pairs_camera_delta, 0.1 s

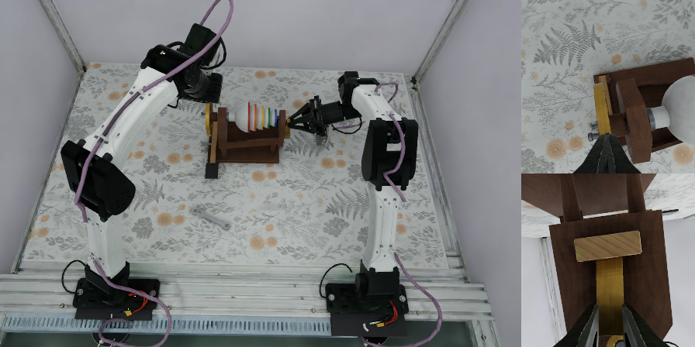R 86 -143 1041, -95 19 27, -1 81 -59, 16. L -134 -201 922, 7 -4 100, 98 17 -6, 0. Camera 956, 3 -49 -87

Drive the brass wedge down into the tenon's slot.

R: position x=-2 y=+5 z=+3 rotation rx=+4.5 ry=+3.0 rz=-2.1 grip=-16 | L: position x=+0 y=+0 z=+0 rotation rx=+0.0 ry=+0.0 rz=-0.1
